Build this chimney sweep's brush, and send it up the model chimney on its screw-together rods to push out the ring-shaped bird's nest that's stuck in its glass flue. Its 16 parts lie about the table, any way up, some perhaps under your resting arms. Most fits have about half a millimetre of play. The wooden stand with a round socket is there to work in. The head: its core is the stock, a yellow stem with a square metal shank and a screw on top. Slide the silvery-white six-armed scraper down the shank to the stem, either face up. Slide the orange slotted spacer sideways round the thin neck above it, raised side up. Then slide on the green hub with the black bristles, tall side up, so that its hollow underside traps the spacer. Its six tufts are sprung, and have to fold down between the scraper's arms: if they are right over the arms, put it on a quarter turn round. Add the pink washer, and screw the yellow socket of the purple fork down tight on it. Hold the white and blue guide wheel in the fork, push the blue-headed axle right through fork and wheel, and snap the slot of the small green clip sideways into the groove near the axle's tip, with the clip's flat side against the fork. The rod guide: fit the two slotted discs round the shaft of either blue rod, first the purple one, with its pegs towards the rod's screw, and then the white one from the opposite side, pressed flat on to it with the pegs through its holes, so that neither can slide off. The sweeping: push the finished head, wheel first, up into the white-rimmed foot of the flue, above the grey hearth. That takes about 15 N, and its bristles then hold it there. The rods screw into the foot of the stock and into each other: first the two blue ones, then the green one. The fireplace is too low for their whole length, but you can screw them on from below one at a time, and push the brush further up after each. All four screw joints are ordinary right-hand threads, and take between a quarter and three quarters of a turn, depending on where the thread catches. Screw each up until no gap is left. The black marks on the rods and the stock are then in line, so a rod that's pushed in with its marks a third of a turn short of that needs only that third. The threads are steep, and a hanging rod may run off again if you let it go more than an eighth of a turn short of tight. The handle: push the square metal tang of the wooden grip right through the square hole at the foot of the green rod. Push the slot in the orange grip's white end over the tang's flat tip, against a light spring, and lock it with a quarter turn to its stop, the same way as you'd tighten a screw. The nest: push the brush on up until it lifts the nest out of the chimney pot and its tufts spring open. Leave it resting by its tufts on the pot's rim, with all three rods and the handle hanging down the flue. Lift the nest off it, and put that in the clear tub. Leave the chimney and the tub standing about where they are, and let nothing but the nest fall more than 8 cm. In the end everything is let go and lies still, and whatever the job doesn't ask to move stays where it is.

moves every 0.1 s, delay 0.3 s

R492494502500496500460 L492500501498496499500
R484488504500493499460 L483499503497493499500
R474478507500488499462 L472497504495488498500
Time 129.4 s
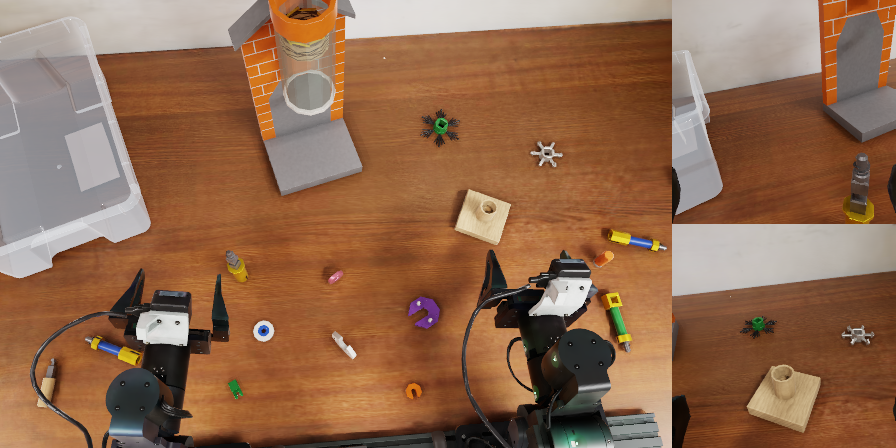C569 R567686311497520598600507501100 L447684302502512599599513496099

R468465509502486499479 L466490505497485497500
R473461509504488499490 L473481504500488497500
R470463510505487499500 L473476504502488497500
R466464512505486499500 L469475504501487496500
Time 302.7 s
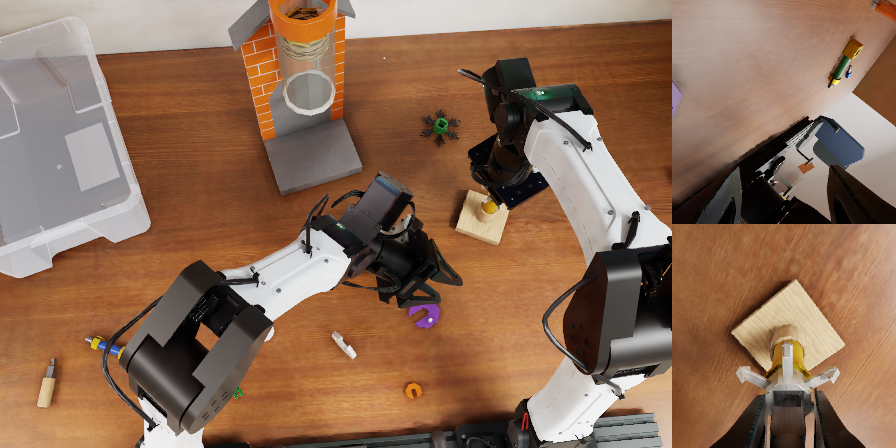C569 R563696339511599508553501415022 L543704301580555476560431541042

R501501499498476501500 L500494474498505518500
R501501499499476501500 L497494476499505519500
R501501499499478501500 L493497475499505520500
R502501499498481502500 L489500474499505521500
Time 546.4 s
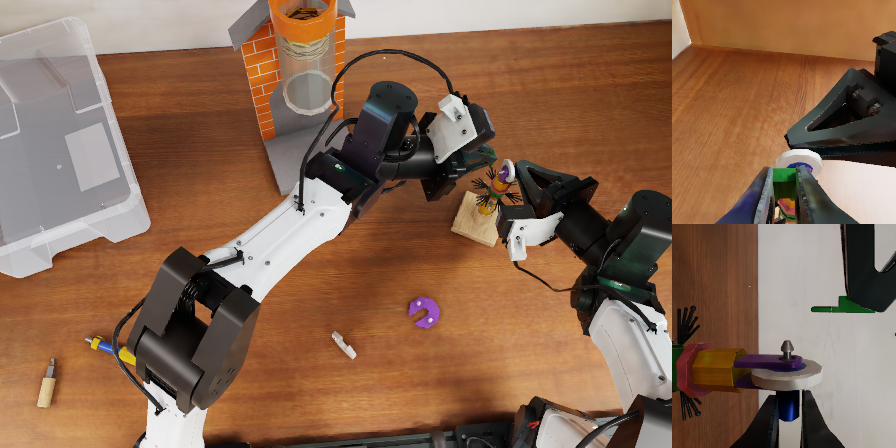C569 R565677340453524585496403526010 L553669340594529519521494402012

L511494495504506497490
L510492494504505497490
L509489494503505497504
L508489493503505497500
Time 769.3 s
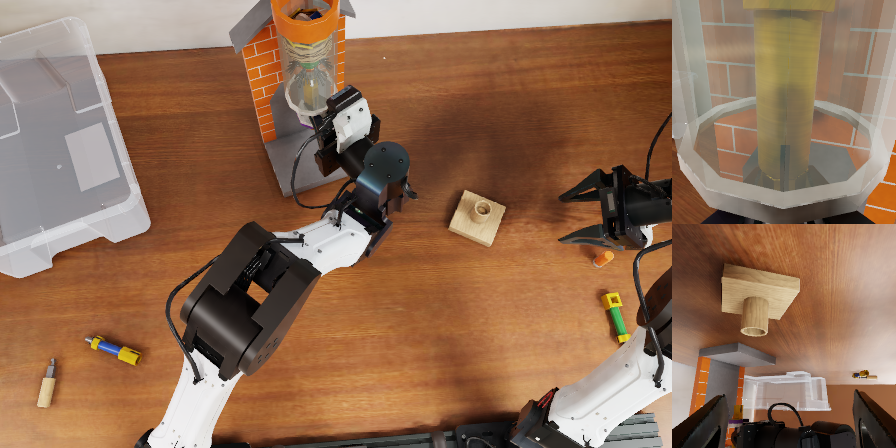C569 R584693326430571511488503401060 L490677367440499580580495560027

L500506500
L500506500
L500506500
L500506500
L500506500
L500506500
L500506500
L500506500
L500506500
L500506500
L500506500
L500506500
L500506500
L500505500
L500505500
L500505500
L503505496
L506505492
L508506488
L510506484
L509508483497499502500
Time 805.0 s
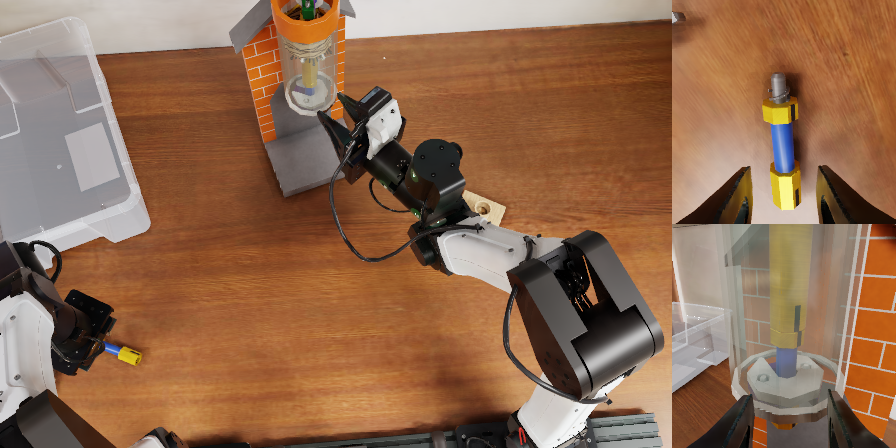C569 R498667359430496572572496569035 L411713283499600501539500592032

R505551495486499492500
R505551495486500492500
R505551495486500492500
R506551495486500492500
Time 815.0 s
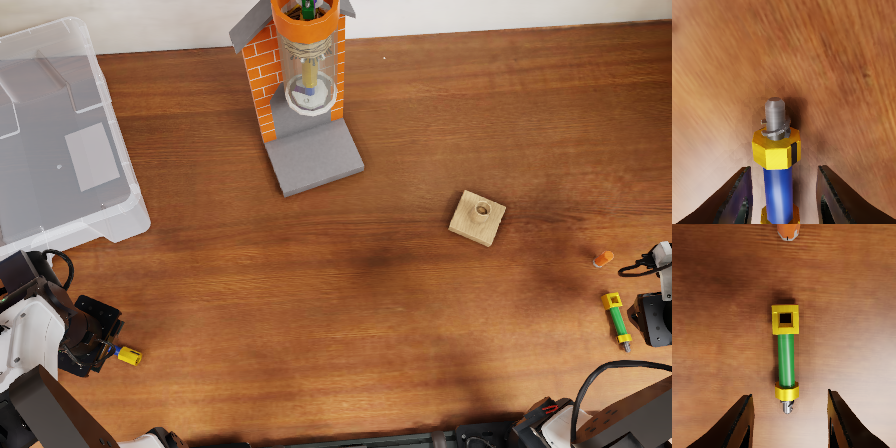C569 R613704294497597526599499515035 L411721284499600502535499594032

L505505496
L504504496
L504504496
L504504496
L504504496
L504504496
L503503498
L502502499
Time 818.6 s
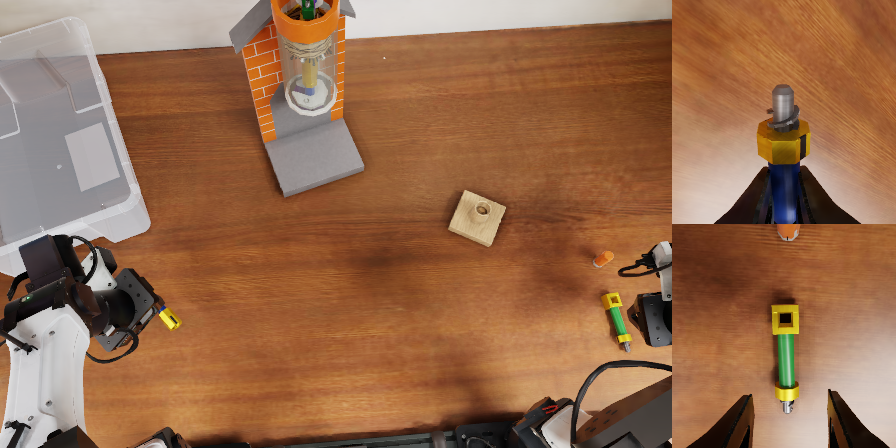C569 R613704294497597525599499514035 L434709299527591532567458561012

L524480523517515495490
L523481523515514496490
L523479529517514496490
L521480527515513496490
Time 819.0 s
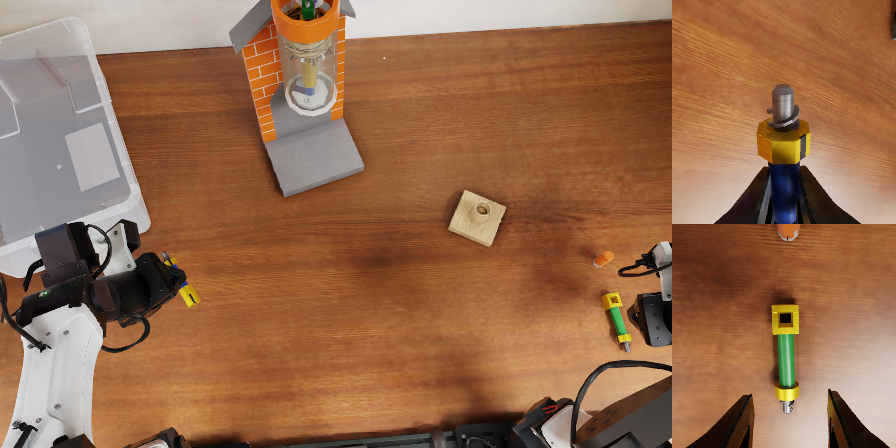C569 R613704294497597525599499514035 L442704308538581544575445536012

L523477527515513496490
L525472533518515497490
L522471530517513497490
L524469529518514496490
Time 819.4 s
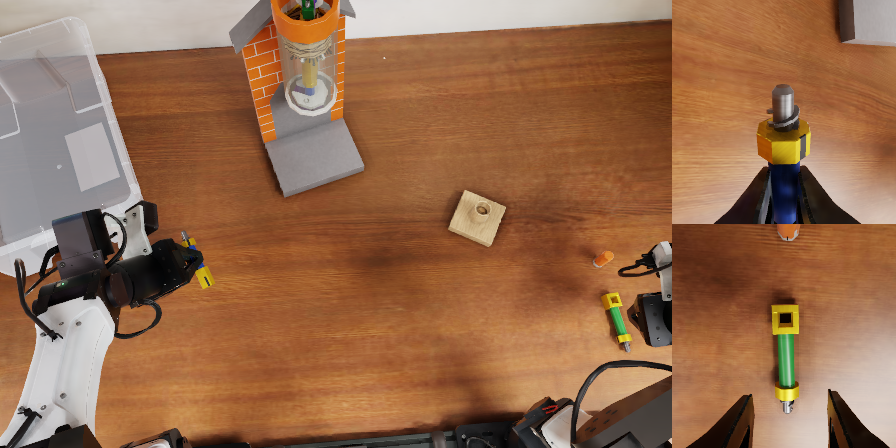C569 R613704294497597525599499514035 L448702315545574549577440520012

L528467530519515496490
L525469526517514496490
L528468524517514496490
L531466525519515496490
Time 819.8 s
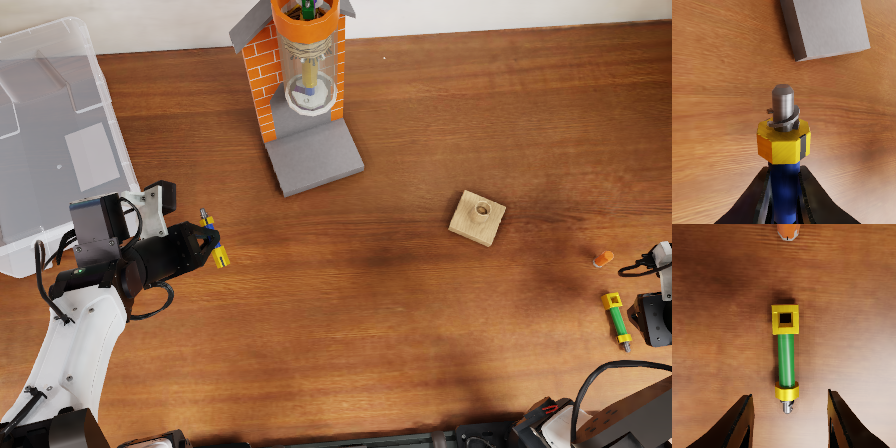C569 R613704294497597525599499514035 L455698323553566554578437501012

L528468522517514496490
L530467519516515495490
L533465518518516495490
L529467516517514496490
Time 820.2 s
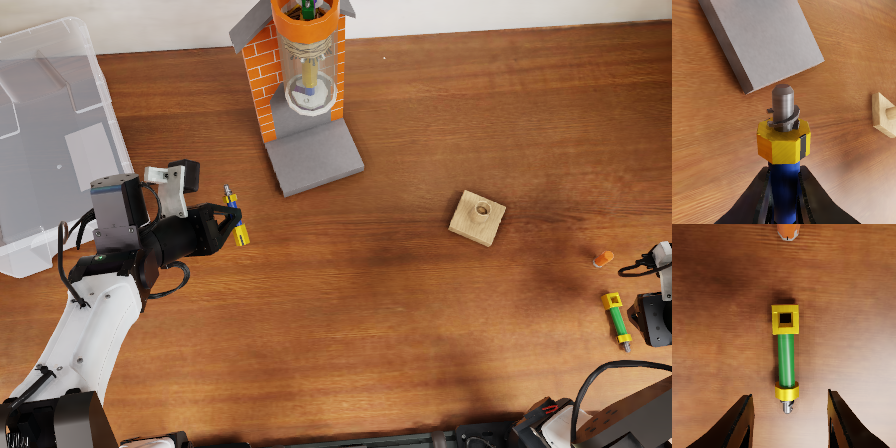C569 R613704294497597525599499514035 L464693330561556555575436482012

L531467513517515496490
L535466513518517495490
L530468511516515496490
L532467507516516495490
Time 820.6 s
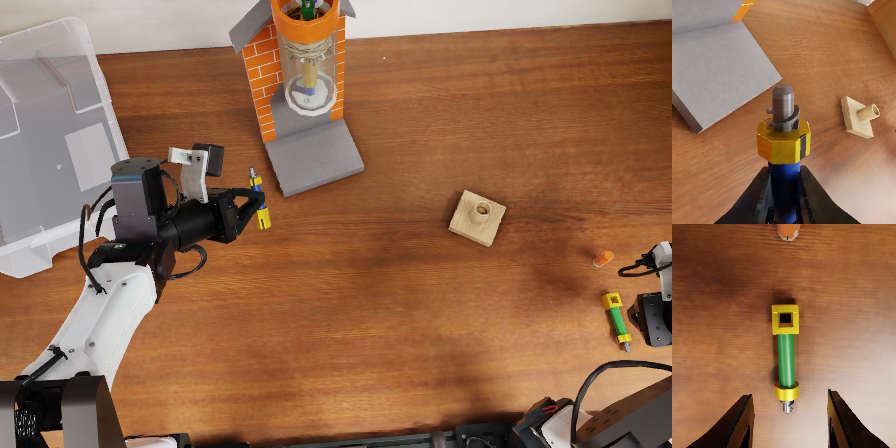C569 R613704294497597525599499514035 L473688334570547554569437464012

L535465506518517495490
L531468506516515495490
L532469502516516495490
L535468501517517495490
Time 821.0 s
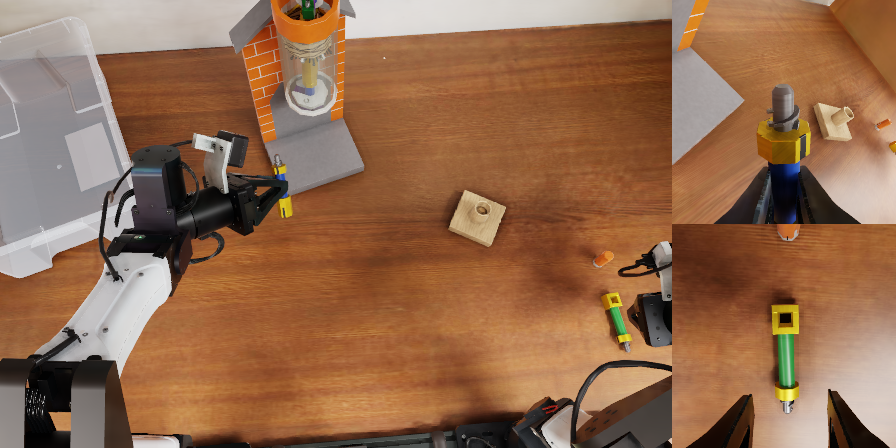C569 R613704294497597525599499514035 L482683337578537550561441447012

L530470500515515496490
L532469497516515495490
L535468496519517494490
L529472496515514495490
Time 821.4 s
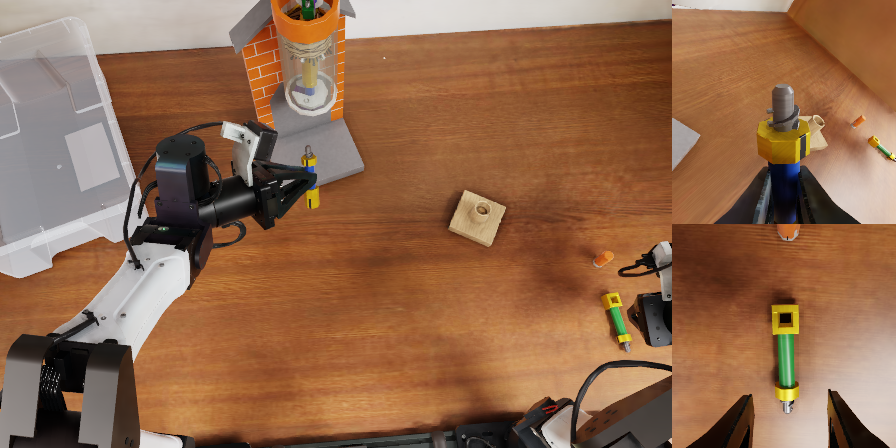C569 R613704294497597525599499514035 L494677337587527541549447430012

L526481500516513496490
L525486505520511496490
L516500515520506498490
L504513521518500499490
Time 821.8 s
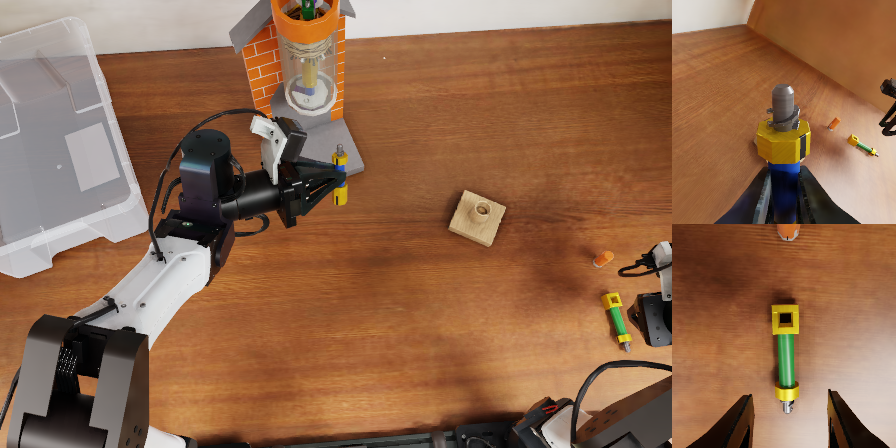C569 R613704294497597525599499514035 L503673336592518534538455419012

L497513523515497500490
L491520523514494501490
L487524526516491502490
L485524523512491502490
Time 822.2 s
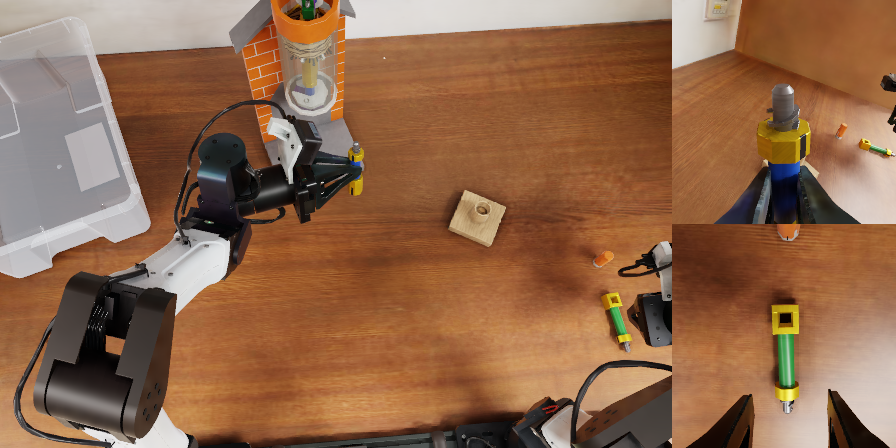C569 R613704294497597525599499514035 L508676340595509531533470410012

L481531521511489502490
L480529519513489502490
L482526517509490502490
L482524517506491502490
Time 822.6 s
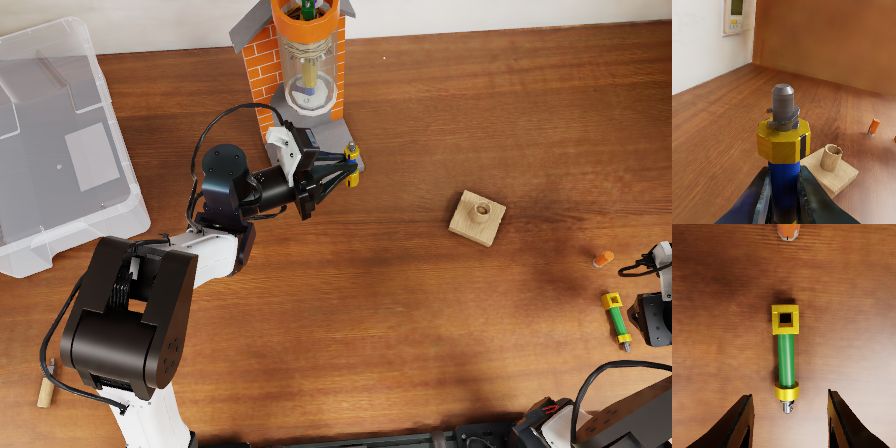C569 R613704294497597525599499514035 L506683345593503537537484409012

L483516516507492502490
L483514516507492502490
L485511515507493502490
L488506513506495502490
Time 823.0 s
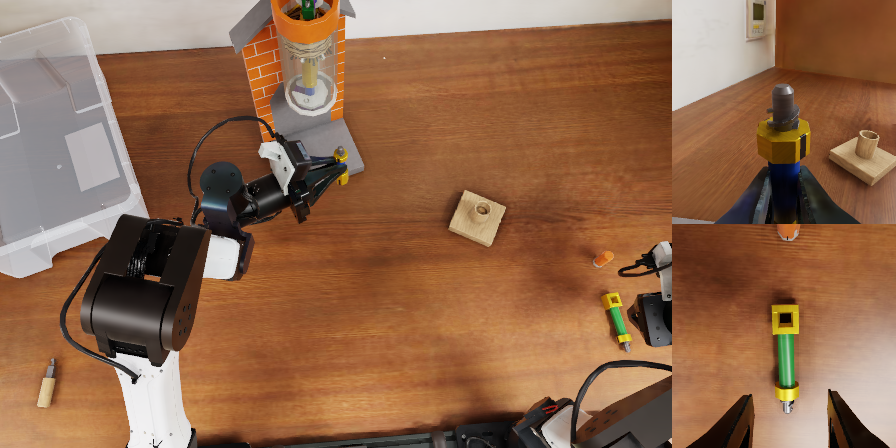C569 R613704294497597525599499514035 L502691349590500545544493411012

L490503514504496501490
L491499515505497501490
L491498517505497501490
L491495519506497501490
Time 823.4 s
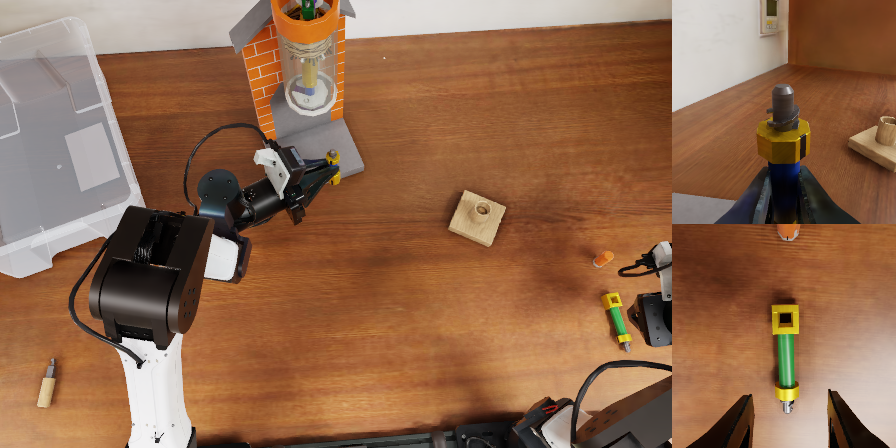C569 R613704294497597525599499514035 L500696351588500548548496413012

L491494519506498500490
L491495517505498500490
L493495514505498501490
L494493511505498501490
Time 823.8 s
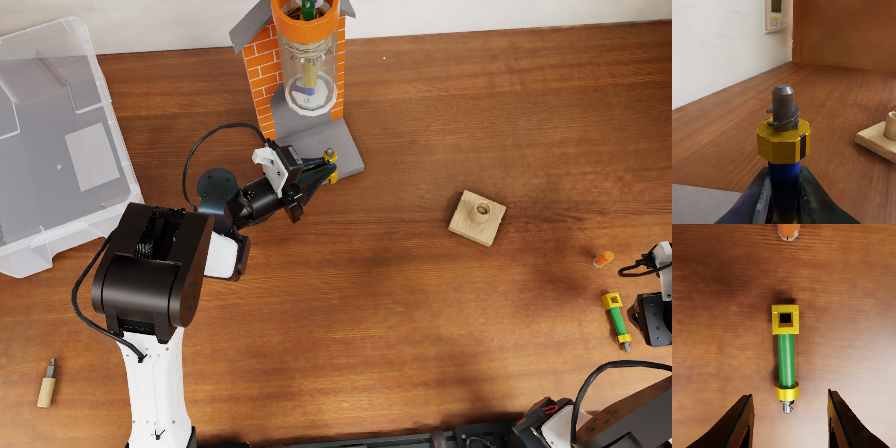C569 R613704294497597525599499514035 L498698353587500549549496413012

L495492511505499500490
L495492510505499500490
L495492510505499500490
L495492510504499500490
L495492510504498500490
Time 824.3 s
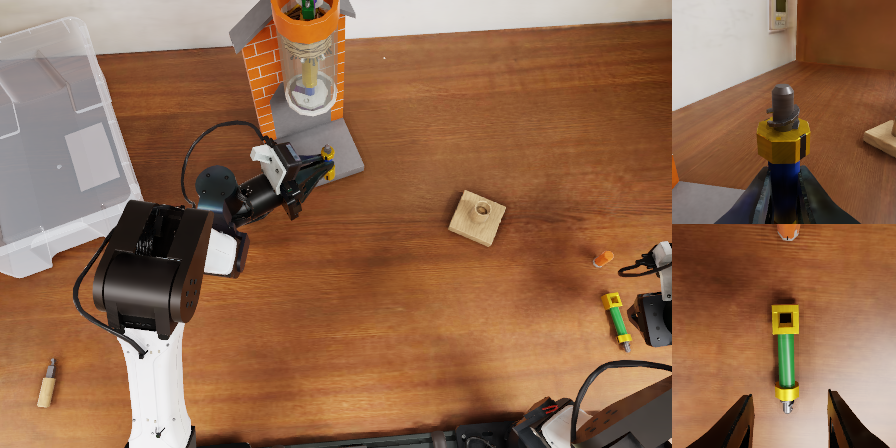C569 R613704294497597525599499514035 L498698354587500550550496413012

L495492510504498500490
L495492510504499501490
L495492510505499501490
L495492510505499500490
L495491510505499500490
L495491510505498500490
L495492510505498500490
L495492510504499500490
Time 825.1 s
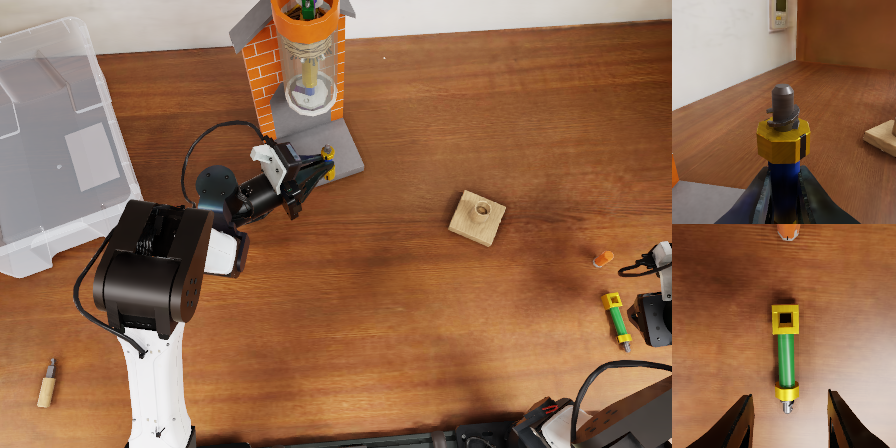C569 R613704294497597525599499514035 L498698354587500550550496414012

L495492510504499500490
L495492510504499500490
L495492510504499501490
L495492510504499501490
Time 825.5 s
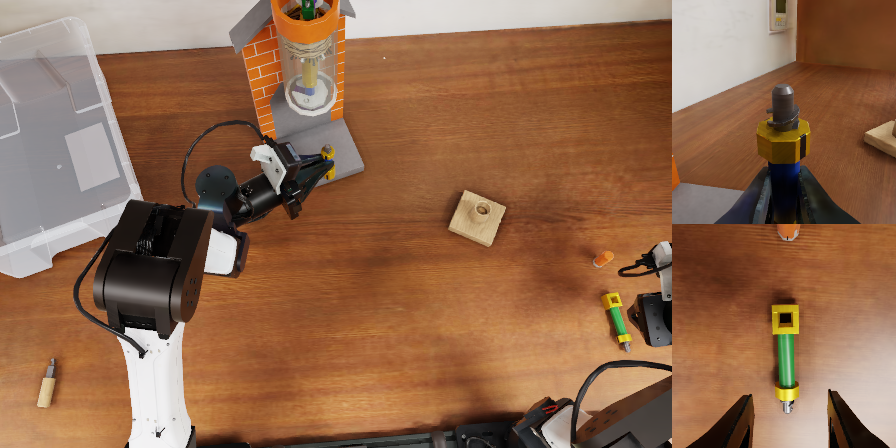C569 R613704294497597525599499514035 L498698354587500550550497413012

L495492510504498500490
L495490510505498500490
L495491510505498500490
L495491510505499500490
L495491509505499500490
L495491509505499500490
L495491510505499500490
L495492510505499500490
L495492510505499500490
L495492510504498500490
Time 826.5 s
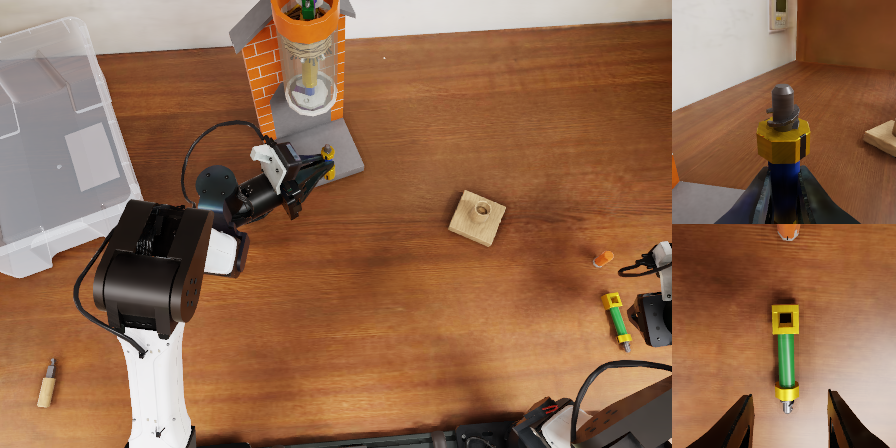C569 R613704294497597525599499514035 L498698354587500550550496413012

L494492510504498501490
L495492510504499501490
L495491509504499500490
L495490510505499500490
L495490510505498500490
L495490510505498500490
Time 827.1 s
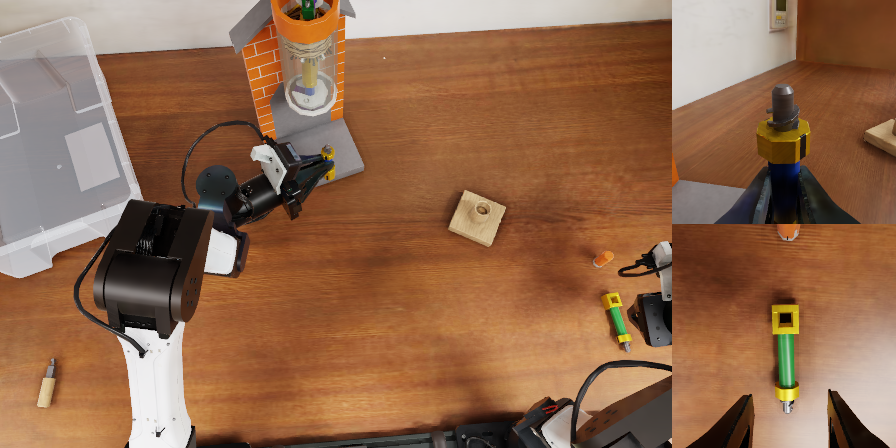C569 R613704294497597525599499514035 L498699354587500550550496414012

L492486514507498500490
L491483517508498500490
L491483516508498500490
L492486513506498500490
L494489510505498500490
L494489510505498500490
L496492508505499500490
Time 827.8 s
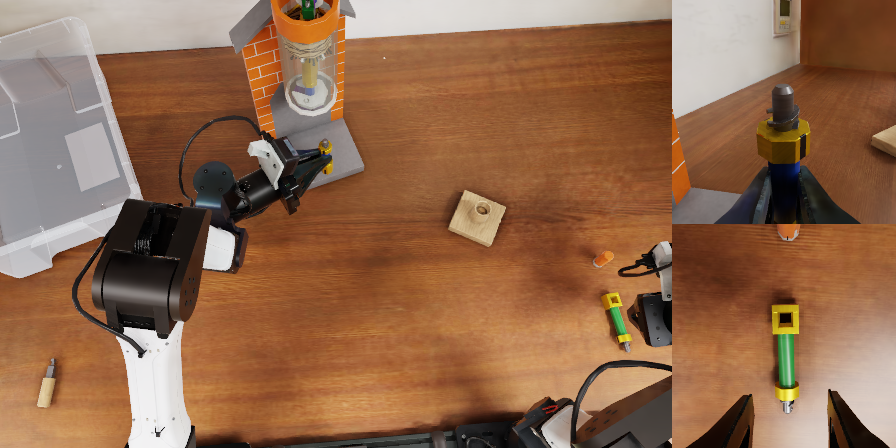C569 R613704294497597525599499514035 L497697356586499551551498414012

L497494506504499501490
L498496504503500501490
L499498502
L499498502
L498498503
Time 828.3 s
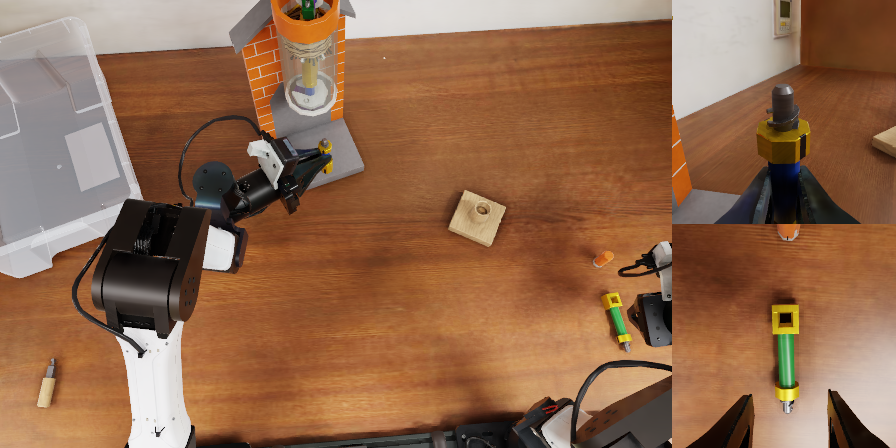C569 R613704294497597525599499514035 L497697356586499551551498414012

L497498503
L497498503
L498498503
L498498503
L498498503
L499498503
L499498503
L498498503
L498498503
L498498503
L499498503
L496497508501500501490
L494496512
L491494517
L490491520502500501490
L490492519
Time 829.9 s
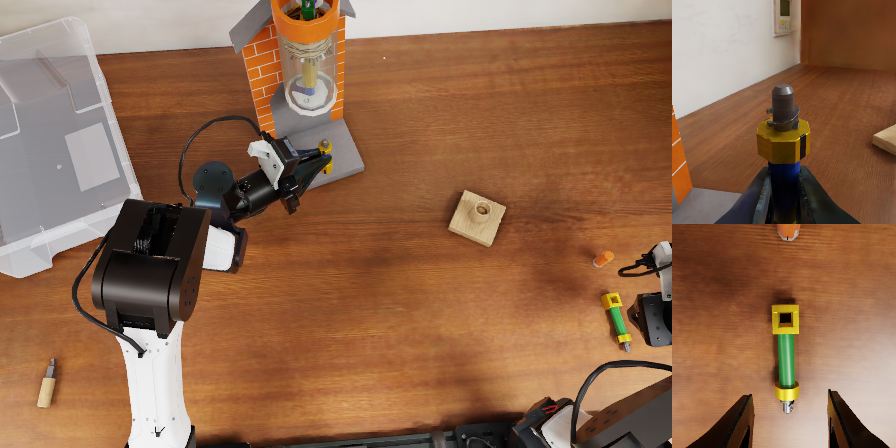C569 R613704294497597525599499514035 L496697356586500551551498414012

L492492517
L493492513503502501490
L494494511
L495494511
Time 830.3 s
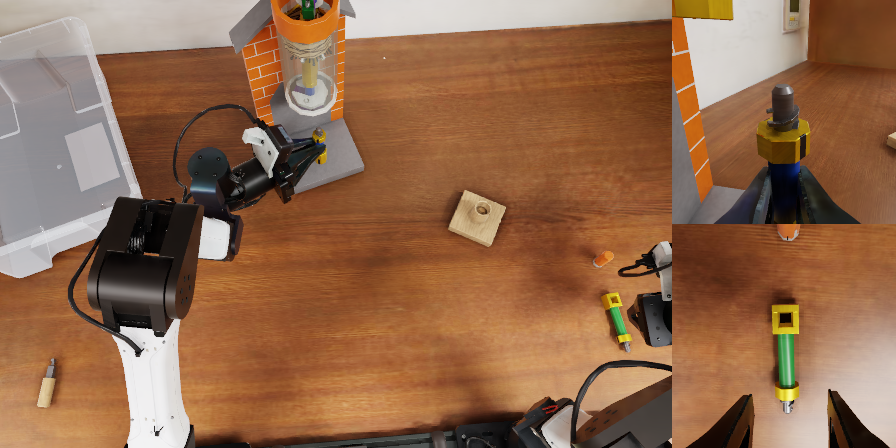C569 R613704294497597525599499514035 L494696361585501552552497415012

L496494511
L495493511
L494493512
L495493511
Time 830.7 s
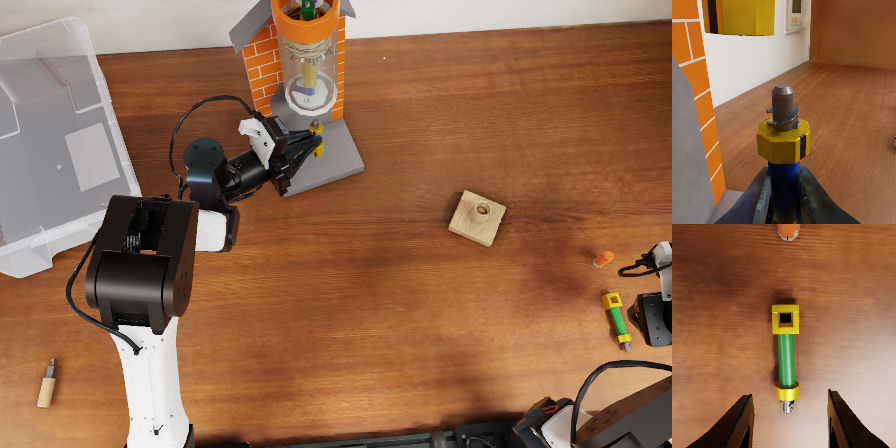C569 R613704294497597525599499514035 L493696364586501552552498414012

L496494509
L497496506
L497496505
L497496505
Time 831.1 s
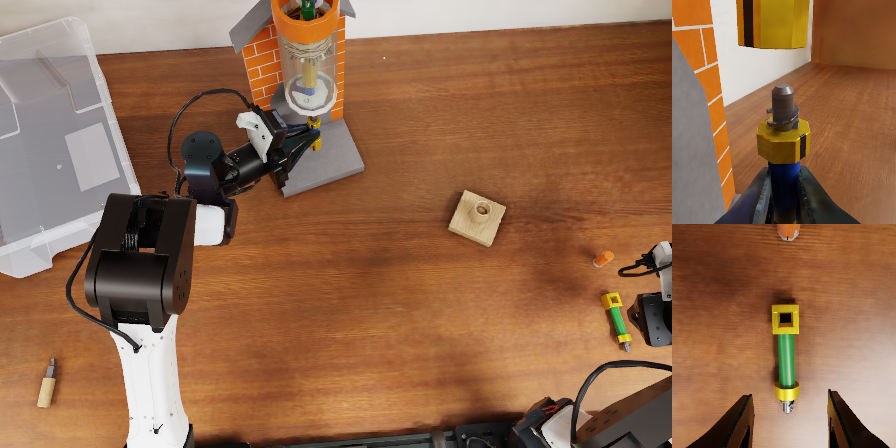C569 R613704294497597525599499514035 L492695366586501551551498414012

L497495505
L497495505
L497495505
L497495505
L497495505
L497496504
L498499502
hold
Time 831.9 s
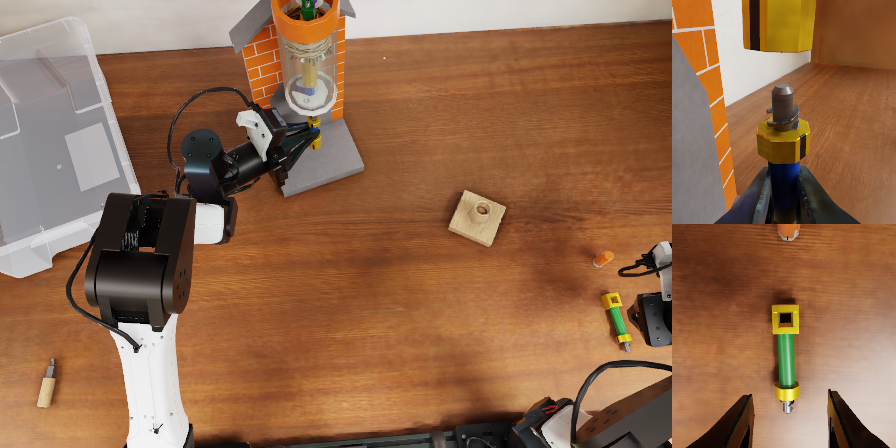C569 R613704294497597525599499514035 L492694367586501551551498414012

hold
hold
hold
hold
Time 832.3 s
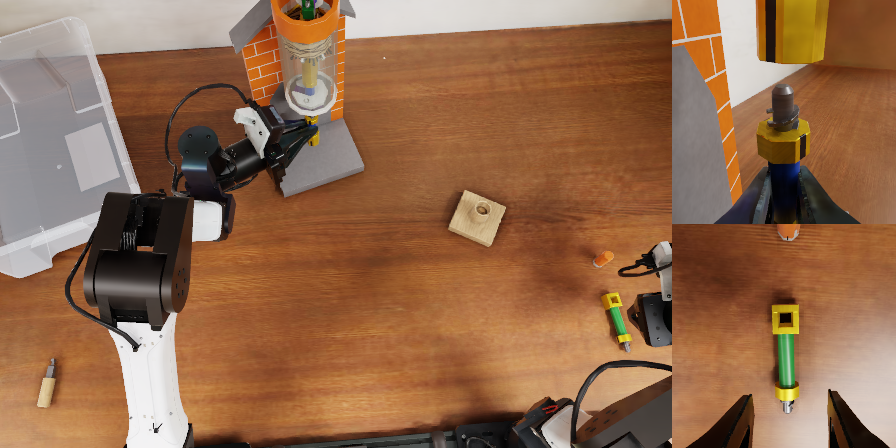C569 R613704294497597525599499514035 L491694367586500551551500414012

L501498500500501500490
L501496499500503500490
L501495498500504500490
L500493497500505500490
L500494497500504500490
L501494497
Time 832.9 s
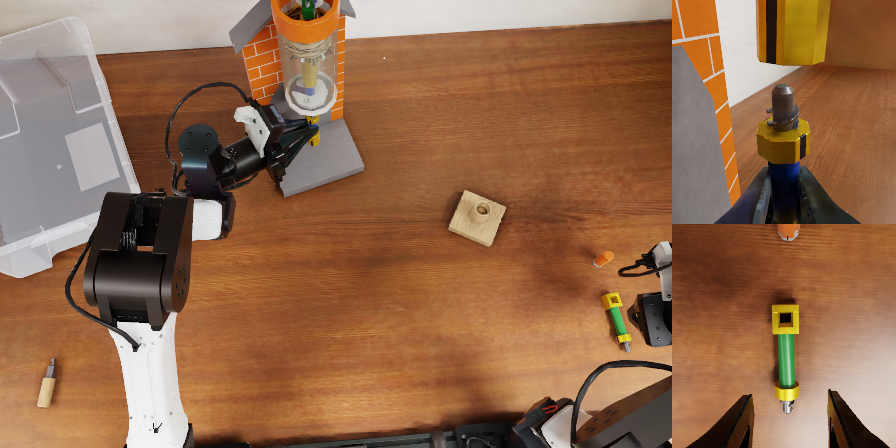C569 R613704294497597525599499514035 L491694367587501549549499413012

L501494498
L501494499
L501494499
L501494500
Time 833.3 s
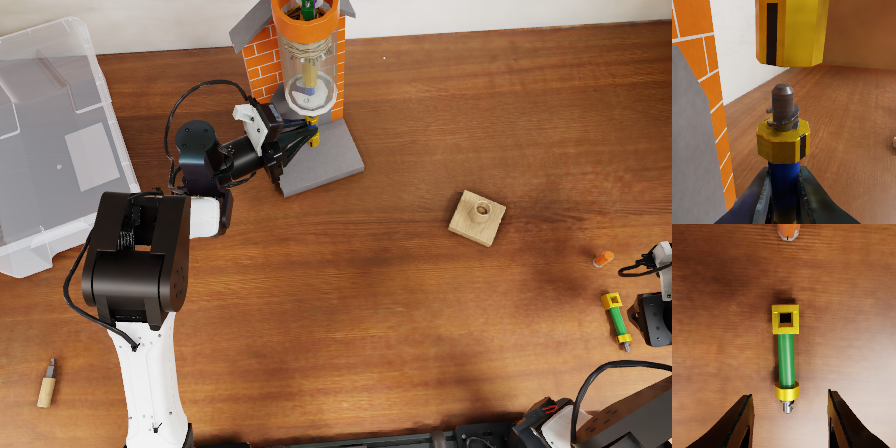C569 R613704294497597525599499514035 L491694367589501546546498411012

L501494500
L500494500
L501495499
L500494499
L500495499
L500495499
L500495499
L500495499
L500495500
L500495500
L500495500
L500495500
L500495500
L500495500
L500495500
L500495500
L500495500
L500495500
L500495500
L500496500
L500496500
L500496500
L500496500
L500496500
L500496500
L500496500
L500498500
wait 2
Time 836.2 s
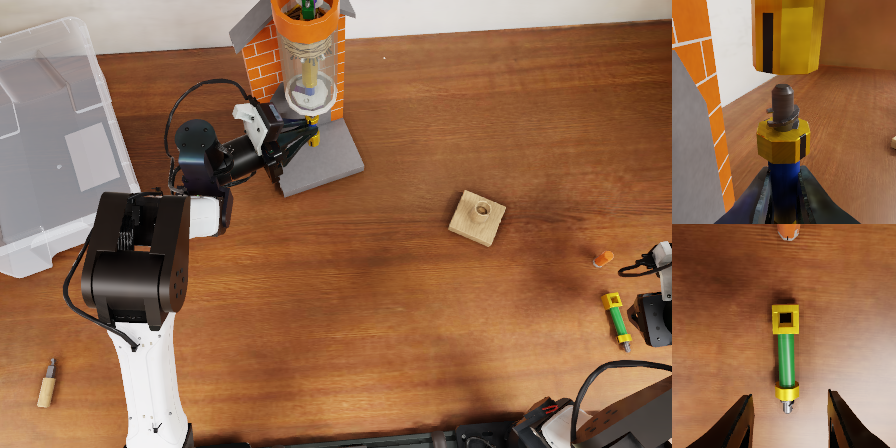C569 R613704294497597525599499514035 L491693367589501546546499411012

hold
L500500499
L499501499
L499500499
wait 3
L500501499
L500502499
L500502499
L500502499
L500502499
L500502499
L500502499
L500502499
L500502499
L500502498
L499502498
L499502498
L499502498
L500502498
L500502498
L500502498
L500502498
L500502498
L500501498
hold
hold
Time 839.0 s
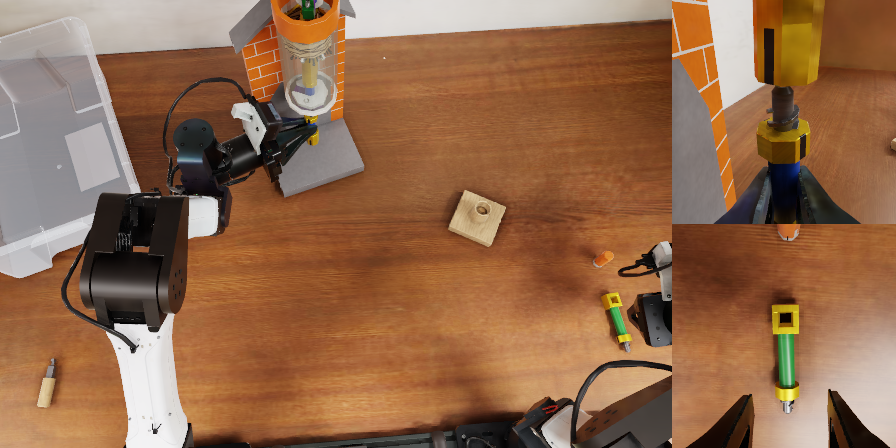C569 R613704294497597525599499514035 L491692367589501546546499411012

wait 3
L500498500
L500496500
L500493500
L500493500
L500497500
